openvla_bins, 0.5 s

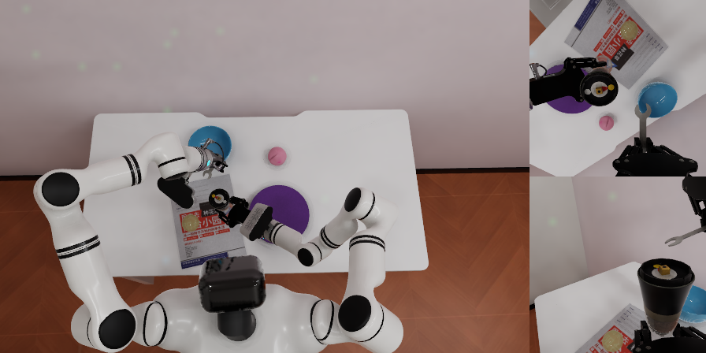R -121 88 1253, -74 -31 59, 54 -80 26, 35. L -127 -48 1161, 18 -5 98, -79 -61 12, 10. Camera 1392, 1 -32 -95

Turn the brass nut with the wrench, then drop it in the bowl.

150 129 127 128 128 128 0 111 108 178 147 128 99 0
